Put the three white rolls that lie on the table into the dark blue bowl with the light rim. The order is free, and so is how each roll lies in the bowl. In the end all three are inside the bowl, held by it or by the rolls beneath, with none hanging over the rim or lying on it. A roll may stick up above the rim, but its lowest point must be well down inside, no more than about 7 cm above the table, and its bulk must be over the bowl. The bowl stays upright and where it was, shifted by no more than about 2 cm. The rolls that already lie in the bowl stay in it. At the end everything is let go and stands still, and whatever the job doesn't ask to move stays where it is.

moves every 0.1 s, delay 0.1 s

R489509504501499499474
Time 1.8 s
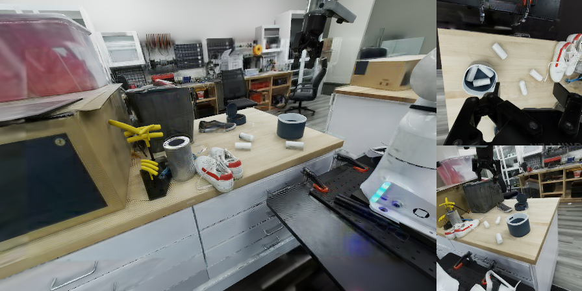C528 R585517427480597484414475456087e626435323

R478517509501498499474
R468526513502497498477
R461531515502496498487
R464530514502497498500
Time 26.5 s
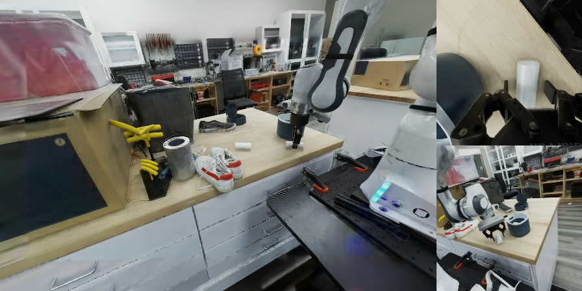C528 R586601419504599512464512408062e606441362

hold
R502499499
R502499499
hold
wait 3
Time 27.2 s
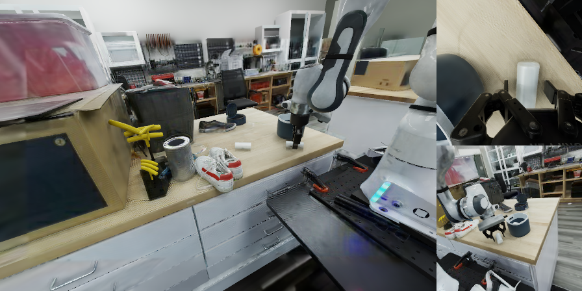C528 R586601419504599511464512408062e606441362

R500499500500500500460
R500499500500499500460
R500499500500499500460
R500499500500499500460
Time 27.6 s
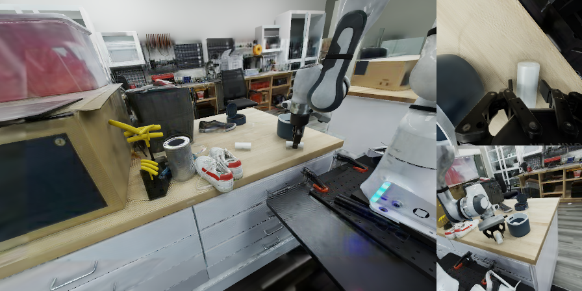C528 R586601419504599511464512408044e606441362

R500499500500499500461
R500499499500499500471
R499499499500499500472
R499499499500499500472
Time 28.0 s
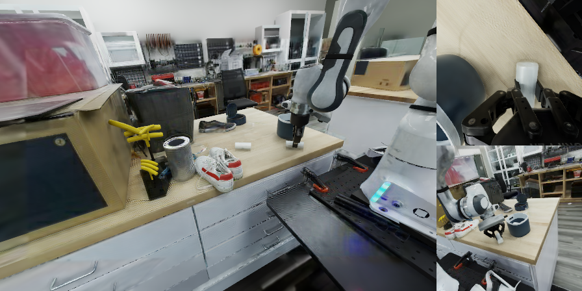C528 R586601419504599511464512408028e606441362

hold
hold
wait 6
R500486499
R500471499
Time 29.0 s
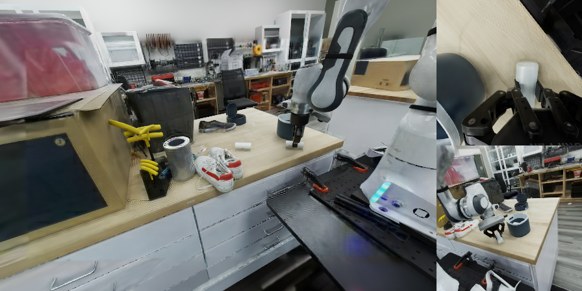C528 R586600419504599511465512407028e606440361

R500453500
R500440499
R500432499500497501490
R500429500499493502490
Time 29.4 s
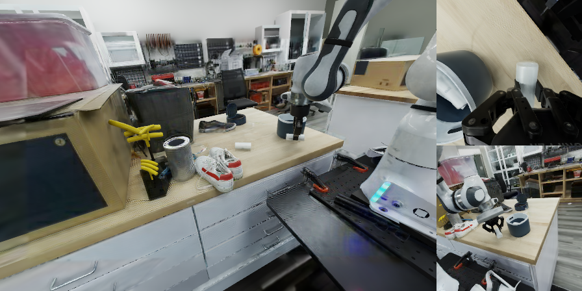C528 R586589421506599510465512407028e611436349

R501434510497489503490
R500440521496486503490
R500460535496486503490
R500478544496486503490
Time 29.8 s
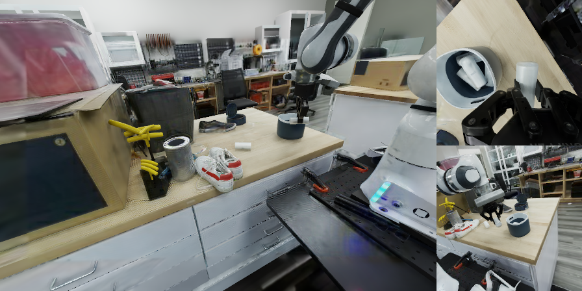C528 R589569424505599509476510403028e619434332

R499495542495489503490
R499504546495489502490
R499509550494489501490
R497510542495491501490
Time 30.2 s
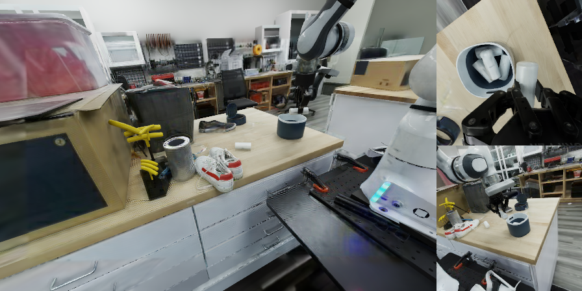C528 R592563435502600506489507401028e619434336

R497511543496492501490
R497511544496492501490
R498512545496492501490
R499514543497493500490
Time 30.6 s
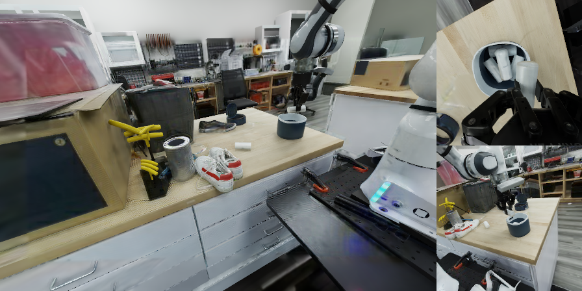C528 R594564445500600503498503400028e615435345

R498514535498495500490
R497517530498497500490
R496517525498497500490
R497517523
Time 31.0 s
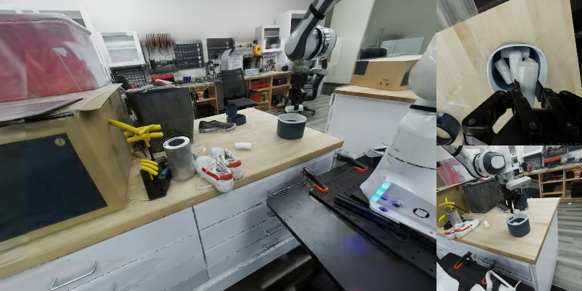C528 R595566453500600501504501400028e612437353

R497515520
R498515518
R498515516
R498516515
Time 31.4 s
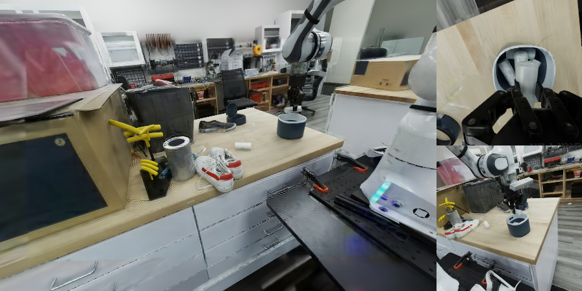C528 R595568456501600500506500400028e610438357

R498517515
R498517515
R497514514
R497512514
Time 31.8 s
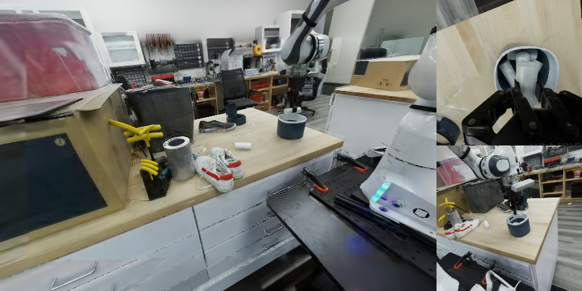C528 R595570457501600499506499400028e609439359

R497510513
R497509512
R497509511
R497509511
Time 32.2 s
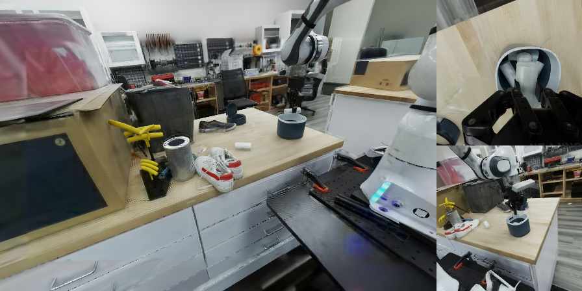C528 R595571458501600499506499400028e609440361

R497509510
R498507508
R498504505
R497501502
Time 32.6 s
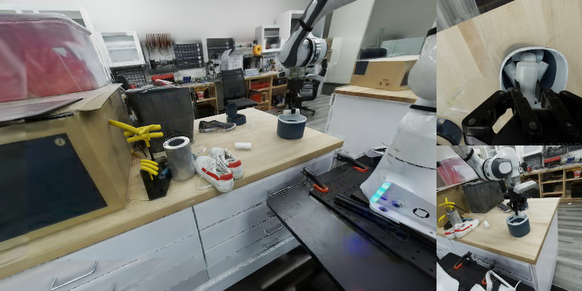C528 R595573460500600500505500400028e608441363

R497499500
R498498498
R499498498
R500498498
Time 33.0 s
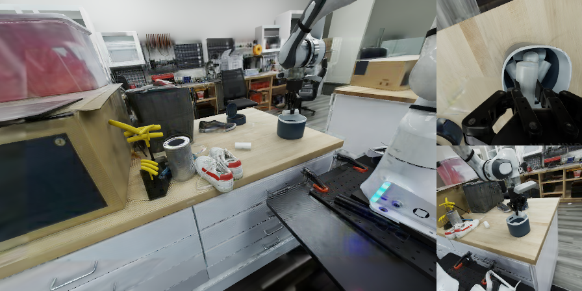C528 R595573461500600500506500400028e607441364

R501498498
R501498498
R500498498
R500498498
R500498498
R500499497
R500500497
R500500497
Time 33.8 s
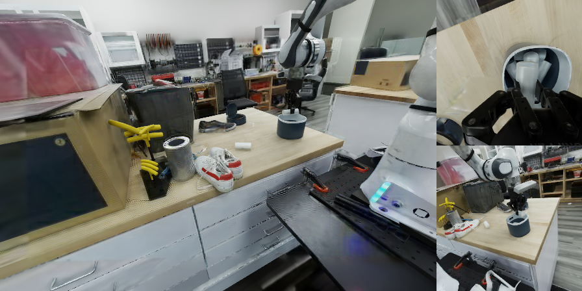C528 R595573461500600500506500400028e607441363

R500501497
R500500498
hold
hold
hold
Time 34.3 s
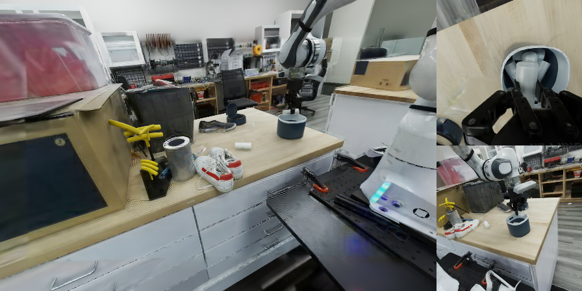C528 R595573460500600500505500400028e607441363

hold
R500503500
R500506499
R500507499
R499509500
R499511502
R499511503
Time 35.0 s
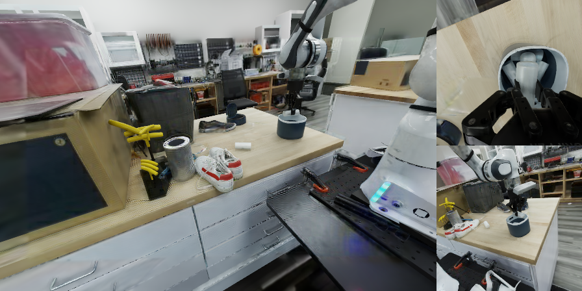C528 R595574459500600500505500400028e607441363

R498513504
R498514504
R498514505
R498515505
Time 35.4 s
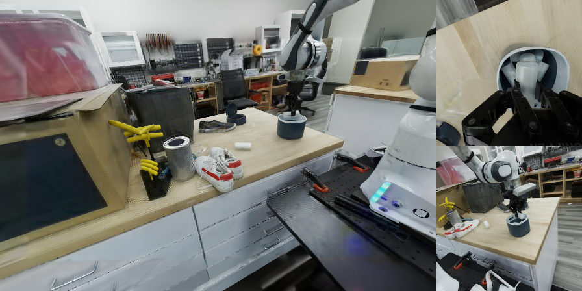C528 R595576459500600500505500400028e607441364

R498515505
R498514505
R498514505
R498515505
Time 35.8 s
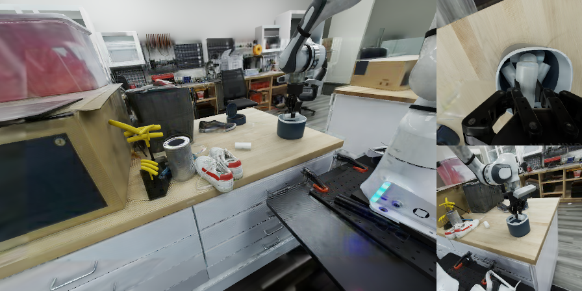C528 R595578459500600500504500400028e606442365

R498514505
R499515505
R499515505
R499514505
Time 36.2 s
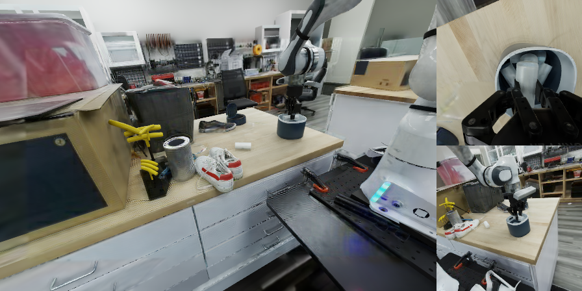C528 R595580459501600500504500400028e605443366

R499515505
R499515505
R499514505
R499512505
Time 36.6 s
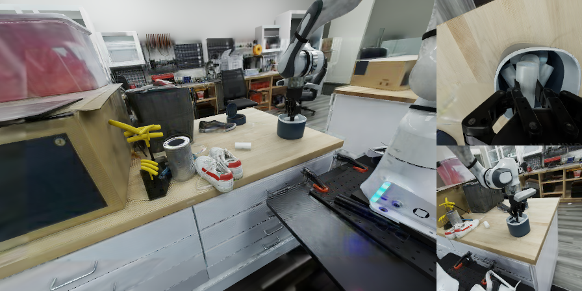C528 R595583459501600500504500400028e605443368

R500509505
R500507505
R500506505
R500506505
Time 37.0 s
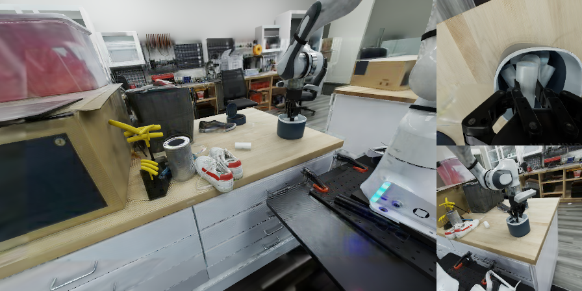C528 R595584459501600500505500400028e604444369

R500505504
R501503504
R500502503
hold
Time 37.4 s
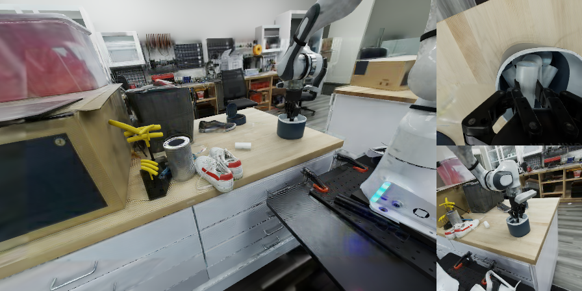C528 R595585460500600500505500400028e604445370

hold
hold
hold
hold
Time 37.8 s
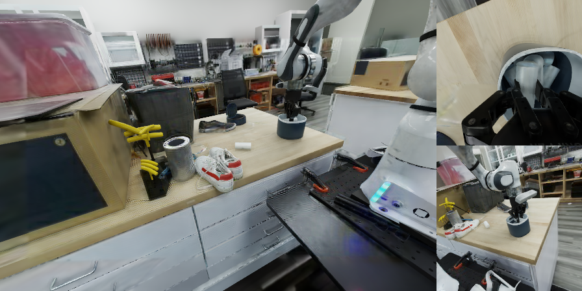C528 R595586460500600501506501400028e604445370

R501500498499499500515
R501499498499499500515
R501499498499500500515
R500499499499500500508
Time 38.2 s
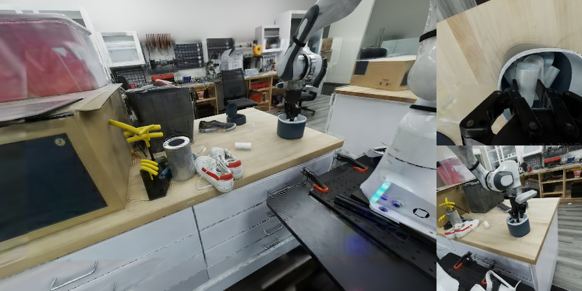C528 R595586460500600500506500400039e604445370

R500498499
R499497499
R499497499
R499497500
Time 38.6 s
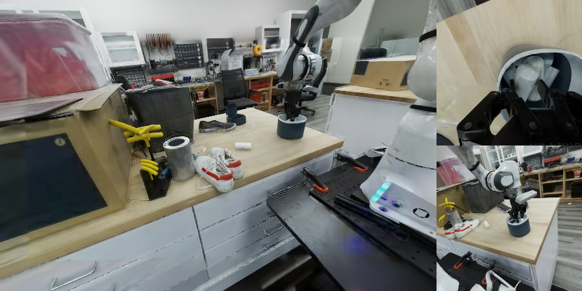C528 R595586460500600500506500400043e604445371

R499497500
R500498500
hold
hold
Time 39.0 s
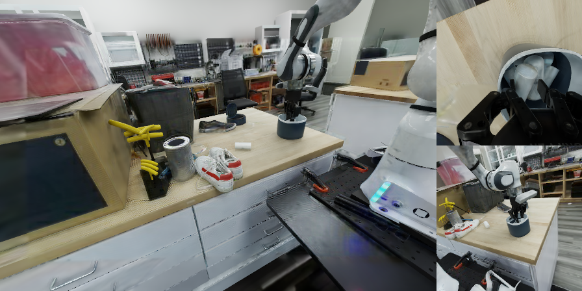C528 R595586460500600499506499400043e604445370

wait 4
R500484499
R500468499
R489455494500501500500
R479448489501502500500
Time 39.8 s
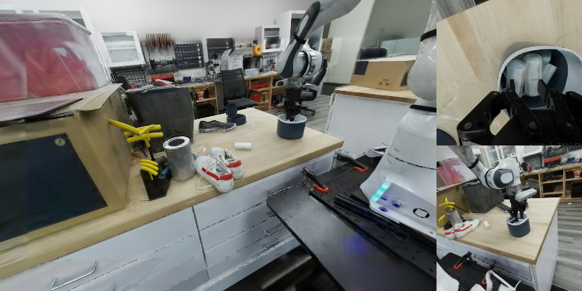C528 R594582460499600499506499400043e605444368

R469458483501504499500
R461471478501504498500
R460484475501504498500
R460494474501505497500
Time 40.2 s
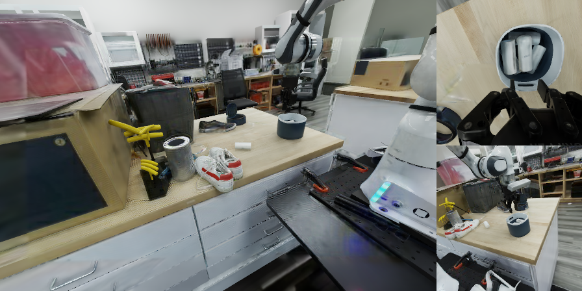C528 R585568457498600499504499400043e607439359

R461498474501506497500
R463499476501506497500
R463499477501506498500
R462500477501506498500
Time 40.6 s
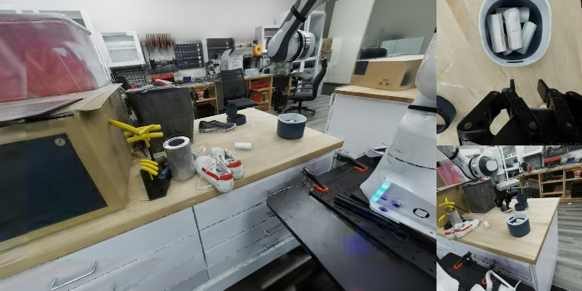C528 R571567450498600499500499400043e606438356

R464501478501506498500
R462503477501506498500
R462505477501506498500
R463506478501506498500
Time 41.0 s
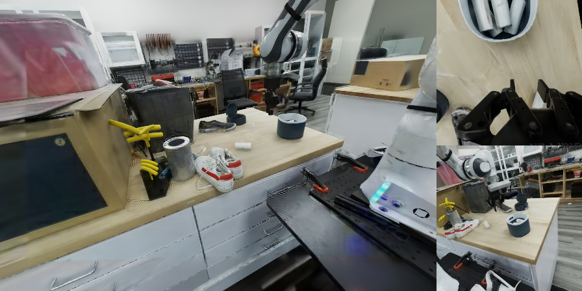C528 R559566443498600499496499400043e604438354

R462509479501506498500
R461512480502506498500
R463515482502506498500
R462519484502506498500
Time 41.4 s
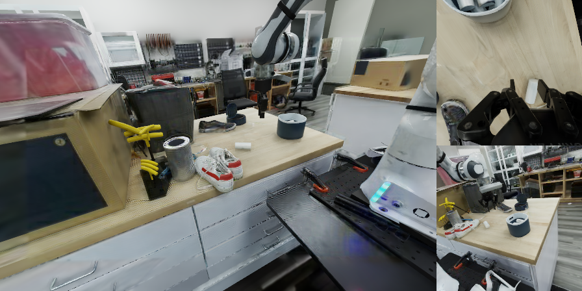C528 R547567436498600498492498400043e602438353

R460523486502506498500
R466521492503505498500
R466525494503504499500
R465527495503504499500
